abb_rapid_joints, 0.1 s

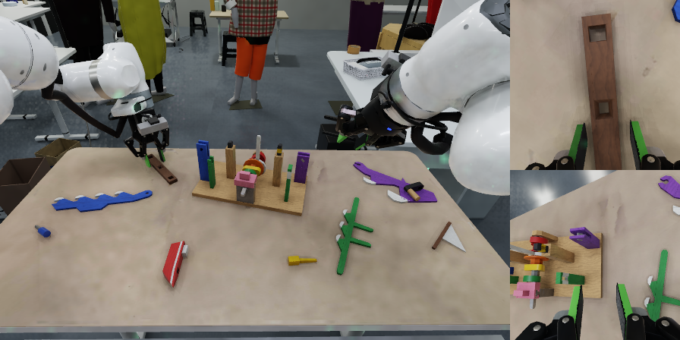R joints 54 -42 -29 -152 -49 145 79, 443 -216 244, 62 14 -77, -19 -93 -32, 36. L joints 6 39 -17 -81 0 109 135, 670 299 24, -20 -16 -97, -64 77 0, 45. Camera -75 5 557, 79 -3 -61, -2 -100 2
T_ROB_R: MoveAbsJ [54.1,-42.2,-28.6,-152.4,-48.8,144.9,78.5], vmax, fine, tool0;
T_ROB_R: g_MoveTo 36.3;
T_ROB_L: MoveAbsJ [6.0,38.6,-16.9,-80.6,-0.2,108.6,135.4], vmax, fine, tool0;
T_ROB_L: g_MoveTo 44.8;

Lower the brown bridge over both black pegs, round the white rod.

T_ROB_L: MoveAbsJ [5.8,39.0,-16.8,-80.8,-0.1,109.5,135.2], vmax, fine, tool0;
T_ROB_L: g_MoveTo 44.0;
